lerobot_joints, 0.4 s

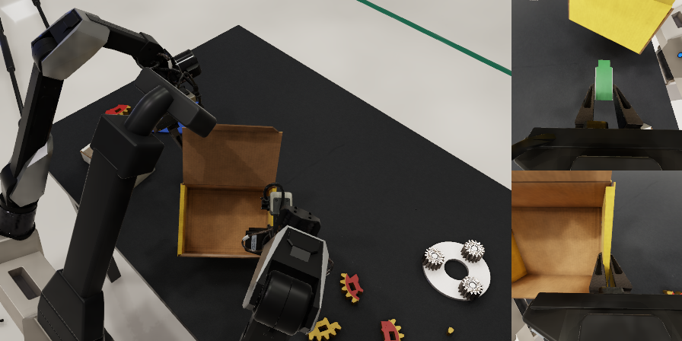R joints 27 82 -28 -38 11 -19, 320 -121 102, 51 64 -57, 74 -67 -10, 9. L joints -15 93 -82 43 -47 81, 326 136 147, -10 -77 -63, -99 13 -1, 27. Camera -106 -516 964, 45 47 -76, 72 -69 0
{"right_j1.pos": 26.7, "right_j2.pos": 82.4, "right_j3.pos": -28.1, "right_j4.pos": -37.9, "right_j5.pos": 11.4, "right_j6.pos": -18.9, "right_grip.pos": 9, "left_j1.pos": -14.6, "left_j2.pos": 93.2, "left_j3.pos": -81.8, "left_j4.pos": 42.7, "left_j5.pos": -46.6, "left_j6.pos": 81.5, "left_grip.pos": 28}

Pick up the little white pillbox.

{"right_j1.pos": 35.4, "right_j2.pos": 85.2, "right_j3.pos": -33.8, "right_j4.pos": -28.9, "right_j5.pos": -6.5, "right_j6.pos": -6.4, "right_grip.pos": 0, "left_j1.pos": -8.6, "left_j2.pos": 91.7, "left_j3.pos": -80.8, "left_j4.pos": 47.3, "left_j5.pos": -47.9, "left_j6.pos": 85.8, "left_grip.pos": 0}
